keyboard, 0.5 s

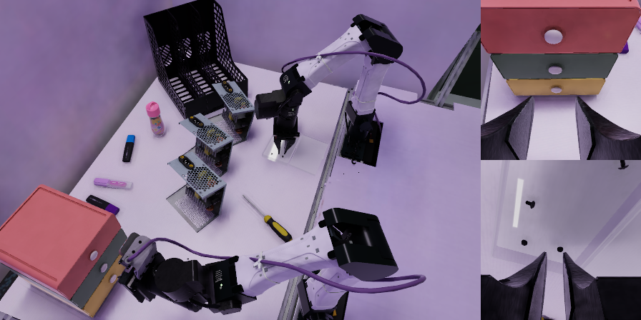R 132 914 738, -3 100 7, 100 4 -7, 15. L -239 741 275, -89 18 41, 42 0 91, 38. Camera 942, 0 80 60, 100 0 0

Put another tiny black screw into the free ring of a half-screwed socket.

R> d3 f10 w1 l3 x1 L> x1
